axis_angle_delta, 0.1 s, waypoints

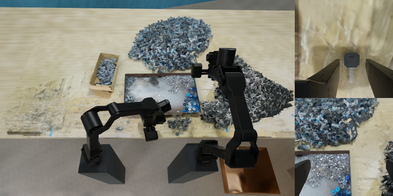R 351 -279 284, 78 -2 -63, -1 -100 2, 86. L 152 5 22, -1 4 -100, -98 -18 1, 29. Camera -173 24 906, 50 -2 -87, -1 -100 2

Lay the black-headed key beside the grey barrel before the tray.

right position: 0.0 0.0 0.0; rotation: -0.24 0.58 0.78 0.1
left position: 0.0 0.1 -0.3; rotation: 0.87 -0.34 -0.36 0.3; gripper: 2.9
